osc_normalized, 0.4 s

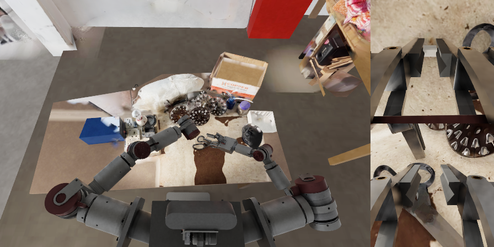R 425 -109 47, 48 69 -54, 82 -57 0, 26. L 460 -14 18, 18 -16 -97, -55 -84 4, 15. Camera -2 38 1191, 42 0 -91, 0 -100 1

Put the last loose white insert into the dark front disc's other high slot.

[0.000, 0.000, 0.000, 0.000, 0.000, 0.000, 0.35, 0.007, 0.003, 0.006, -0.003, -0.010, 0.005, 0.65]
